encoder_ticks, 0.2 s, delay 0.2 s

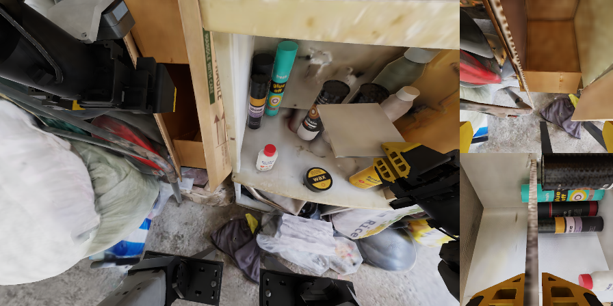R joints -54 65 25 23 -81 73, 268 -239 215, 88 46 -4, -4 -2 -100, 6. L joints 12 76 97 -84 6 10, 271 189 302, 47 -1 -89, 0 -100 1, 93. Camera 108 12 454, 48 10 -87, 11 -99 -6
1435,2791,2334,2313,1128,2881,6,2188,2917,3151,1096,2120,2167,93

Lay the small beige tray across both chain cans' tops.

1462,2762,2343,2486,1208,3078,1,2188,2917,3151,1096,2120,2167,93
